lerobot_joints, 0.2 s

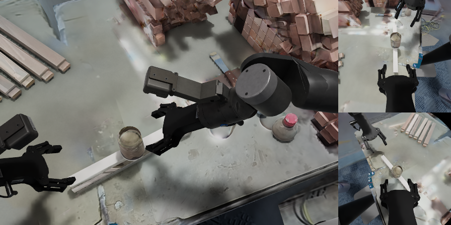R joints 74 60 -72 -127 96 52 -15, 388 -43 183, 40 58 -71, 82 -57 0, 72. L joints -63 64 62 -96 -39 24 -71, 416 154 160, 3 -72 -69, -100 -4 0, 71. Camera 125 59 766, 43 -22 -87, -46 -89 0
{"right_j1.pos": 74.2, "right_j2.pos": 60.0, "right_j3.pos": -72.5, "right_j4.pos": -126.5, "right_j5.pos": 96.1, "right_j6.pos": 52.2, "right_j7.pos": -15.4, "right_grip.pos": 99, "left_j1.pos": -63.3, "left_j2.pos": 64.0, "left_j3.pos": 61.6, "left_j4.pos": -95.7, "left_j5.pos": -39.0, "left_j6.pos": 24.4, "left_j7.pos": -70.7, "left_grip.pos": 99}

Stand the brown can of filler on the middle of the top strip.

{"done": true}
